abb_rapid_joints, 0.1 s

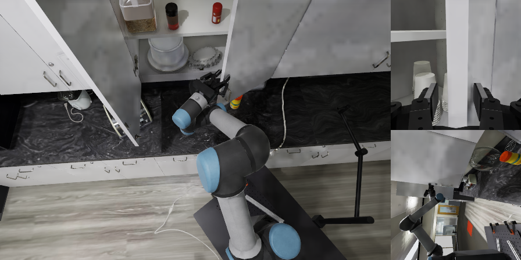R joints -195 -46 90 -224 -154 0, 641 -256 745, 20 -98 0, -98 -20 0, 37. Camera 242 220 1552, 31 -25 -92, -62 -78 0
MoveAbsJ [-194.6,-45.9,90.1,-224.4,-153.7,0.0], vmax, fine, tool0;
g_MoveTo 36.6;

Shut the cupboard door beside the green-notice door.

MoveAbsJ [-194.0,-35.4,68.7,-213.4,-156.5,-0.3], vmax, fine, tool0;
g_MoveTo 44.1;
